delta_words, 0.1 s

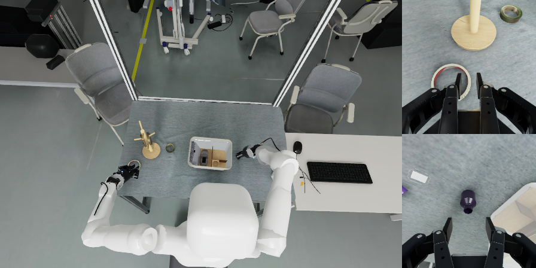R 285 1203 521, -18 93 33, -89 -1 -46, 56. L -380 1226 430, 27 69 67, 93 0 -37, 26. Camera 1291, 2 88 48, 100 -2 0

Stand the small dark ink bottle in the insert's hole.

R down 10 away 1 tipaway 0 close 1 L right 0
